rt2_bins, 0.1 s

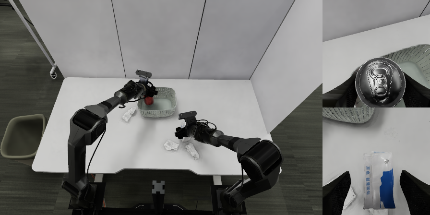R 301 -128 87, 51 18 -84, 33 -94 0, 73. L 501 74 137, 61 -19 -77, -29 -96 1, 57. Camera -146 -15 959, 55 1 -84, 3 -100 1

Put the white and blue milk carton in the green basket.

0 128 128 128 128 128 129 175 128 128 127 128 128 128 213
